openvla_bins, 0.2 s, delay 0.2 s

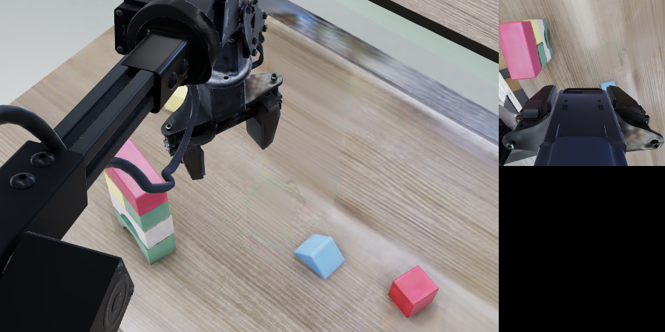R -19 -17 567, 2 56 83, 86 -43 28, 51. Camera 603, 0 -57 -82

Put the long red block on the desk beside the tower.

109 129 131 129 124 124 255
